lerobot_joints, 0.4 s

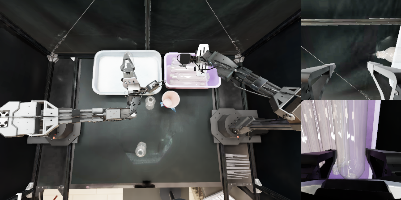R joints -51 -2 26 -20 50 -39, 347 -274 121, 37 -1 -93, 93 -2 37, 50. L joints 5 16 10 94 88 -24, 265 79 299, 100 4 0, 0 1 -100, 66. Camera -2 0 857, 18 -3 -98, 0 -100 3
{"right_j1.pos": -51.4, "right_j2.pos": -2.2, "right_j3.pos": 26.1, "right_j4.pos": -20.4, "right_j5.pos": 49.5, "right_j6.pos": -38.9, "right_grip.pos": 74, "left_j1.pos": 5.1, "left_j2.pos": 15.8, "left_j3.pos": 9.6, "left_j4.pos": 93.7, "left_j5.pos": 88.5, "left_j6.pos": -24.3, "left_grip.pos": 98}

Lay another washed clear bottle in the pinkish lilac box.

{"right_j1.pos": -51.4, "right_j2.pos": -2.1, "right_j3.pos": 26.3, "right_j4.pos": -20.6, "right_j5.pos": 49.4, "right_j6.pos": -39.0, "right_grip.pos": 96, "left_j1.pos": 5.1, "left_j2.pos": 15.9, "left_j3.pos": 9.6, "left_j4.pos": 93.7, "left_j5.pos": 88.4, "left_j6.pos": -24.3, "left_grip.pos": 100}
